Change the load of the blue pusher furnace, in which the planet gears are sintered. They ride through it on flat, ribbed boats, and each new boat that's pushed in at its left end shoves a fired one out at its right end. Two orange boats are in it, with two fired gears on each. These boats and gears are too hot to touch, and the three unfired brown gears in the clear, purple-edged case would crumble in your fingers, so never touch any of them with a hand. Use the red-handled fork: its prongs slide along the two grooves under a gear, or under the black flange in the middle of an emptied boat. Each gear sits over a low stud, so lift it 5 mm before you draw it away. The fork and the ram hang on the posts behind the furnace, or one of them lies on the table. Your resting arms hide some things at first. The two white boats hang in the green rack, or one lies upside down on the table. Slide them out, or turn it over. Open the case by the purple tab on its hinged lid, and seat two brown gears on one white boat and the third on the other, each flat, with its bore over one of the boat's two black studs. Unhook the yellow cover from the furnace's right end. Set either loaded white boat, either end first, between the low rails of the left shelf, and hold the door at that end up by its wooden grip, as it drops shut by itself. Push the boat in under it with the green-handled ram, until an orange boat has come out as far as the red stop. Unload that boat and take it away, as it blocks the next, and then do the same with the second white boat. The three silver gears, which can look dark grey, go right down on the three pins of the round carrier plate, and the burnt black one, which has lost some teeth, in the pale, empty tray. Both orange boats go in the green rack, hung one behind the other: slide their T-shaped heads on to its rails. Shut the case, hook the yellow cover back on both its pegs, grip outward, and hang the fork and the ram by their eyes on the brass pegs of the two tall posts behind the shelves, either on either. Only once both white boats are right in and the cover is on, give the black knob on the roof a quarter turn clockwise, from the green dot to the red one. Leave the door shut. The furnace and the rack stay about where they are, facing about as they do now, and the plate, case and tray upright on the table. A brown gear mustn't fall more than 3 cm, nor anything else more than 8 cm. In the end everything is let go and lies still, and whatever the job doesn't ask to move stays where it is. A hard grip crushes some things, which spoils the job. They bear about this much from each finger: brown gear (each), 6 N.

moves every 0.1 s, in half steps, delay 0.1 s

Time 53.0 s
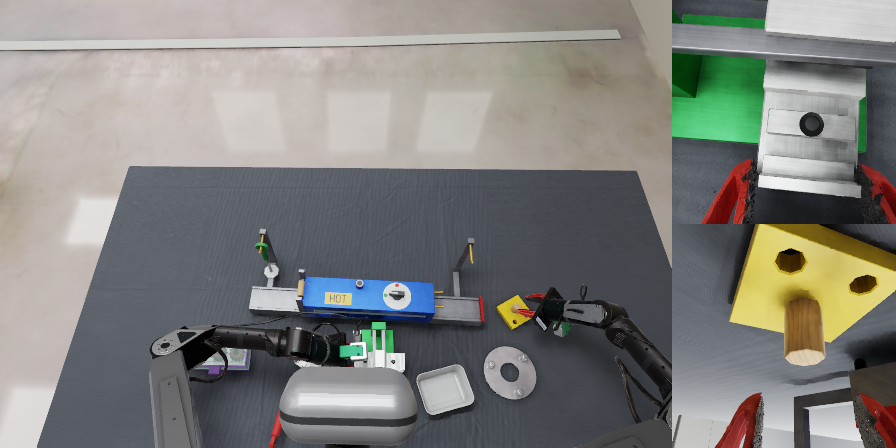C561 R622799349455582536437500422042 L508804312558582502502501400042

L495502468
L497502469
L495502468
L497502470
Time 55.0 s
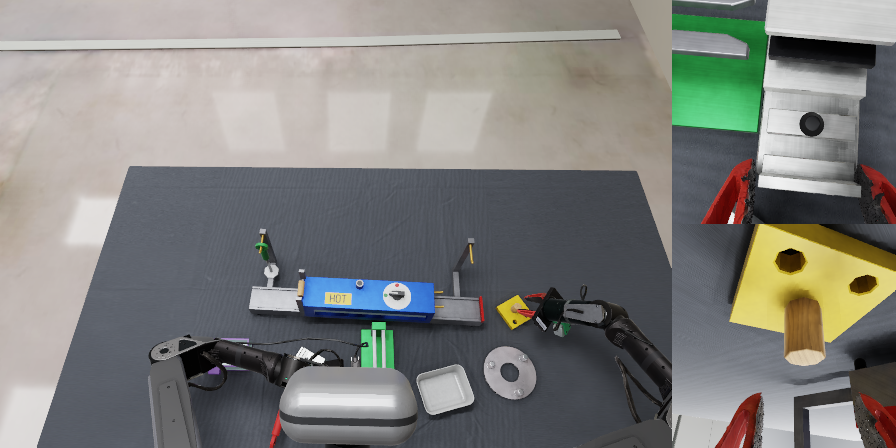C561 R622799349455582536437500422042 L506799295556583500503498400042

L509486504
L509486504
L507486504
L506488501
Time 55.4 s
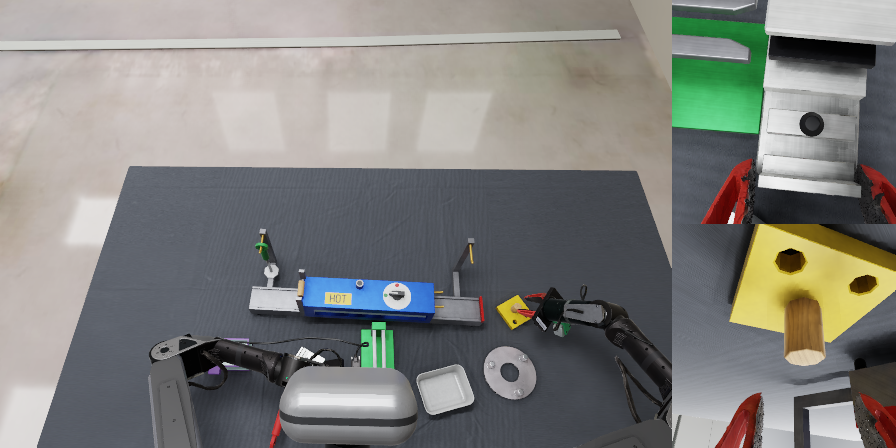C561 R622799349455582536437500422042 L506798295556583500502499400042

L506492501
L504496501
hold
hold
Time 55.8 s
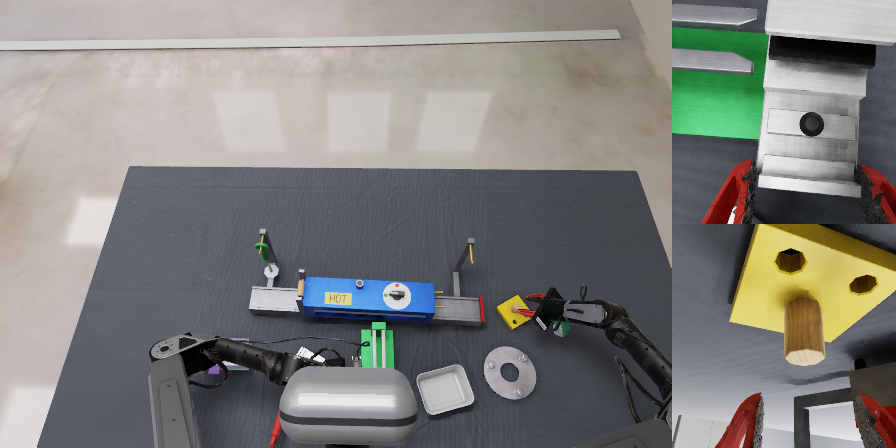C561 R622799349455582536437500422042 L507797295557582500501499400042

hold
L484496500499500504490
L442484495495502511490
L395470492494502519490
L366462494495500523490
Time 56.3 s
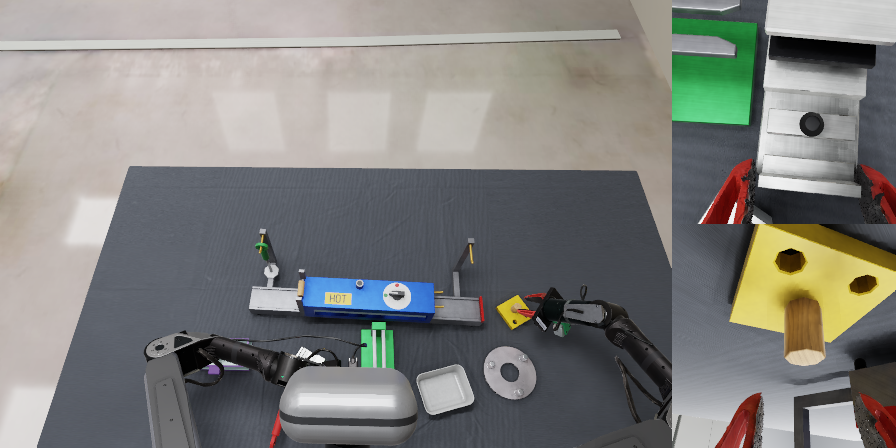C561 R622799349455582536437500422042 L502794292554584496499495400042

L372460495495498521490
L408470497496496516490
L454486506500496508490
L484498507
